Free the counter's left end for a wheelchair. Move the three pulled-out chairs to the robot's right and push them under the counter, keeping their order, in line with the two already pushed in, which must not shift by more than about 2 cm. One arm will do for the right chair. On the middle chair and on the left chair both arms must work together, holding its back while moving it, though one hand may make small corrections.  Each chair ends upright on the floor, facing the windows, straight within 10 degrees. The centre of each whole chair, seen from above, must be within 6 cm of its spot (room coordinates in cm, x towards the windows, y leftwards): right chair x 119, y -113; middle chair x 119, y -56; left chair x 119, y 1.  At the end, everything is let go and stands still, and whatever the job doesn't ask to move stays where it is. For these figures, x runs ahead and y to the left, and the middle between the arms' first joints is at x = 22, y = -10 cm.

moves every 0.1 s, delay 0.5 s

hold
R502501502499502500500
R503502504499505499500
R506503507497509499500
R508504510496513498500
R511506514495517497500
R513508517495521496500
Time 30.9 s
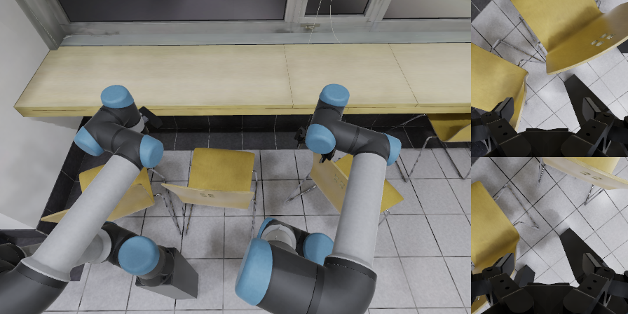C557 R566697381501600499574499433085 L416696385500600502574502433085

R515510520494524495500
R517512523493527494500
R518514525493530493500
R519516528493533492500
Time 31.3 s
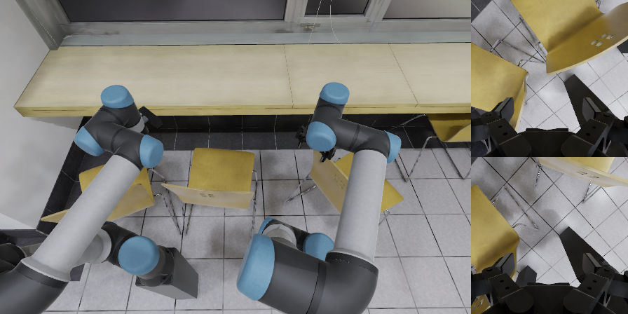C557 R568698383502600496568496427085 L416696385500600502574502433085

R520518530493535490500
R521521532493536489500
R522524534493537487500
R522527536493538486500
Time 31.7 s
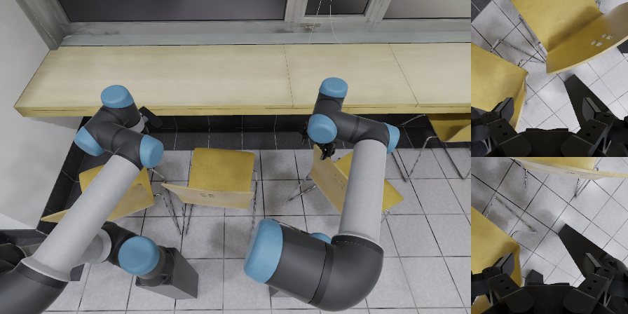C557 R572700388504599491552490415085 L416696385500600502574502433085

R522529537494539485500
R521532538494539483500
R520534538495539482500
R520537537496538481500
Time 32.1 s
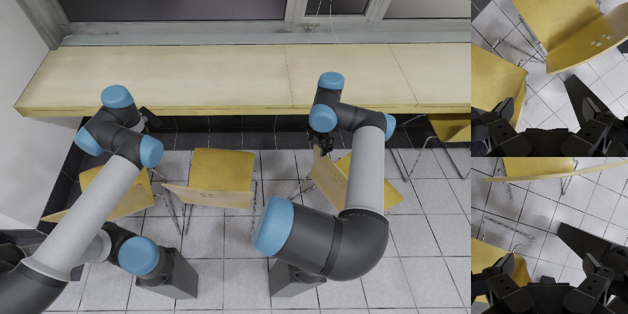C557 R577704395508598483524481405085 L416696385500600502574502433085

R519539537496538480500
R518540536497536479500
R517541535498535479500
R515542534499533479500
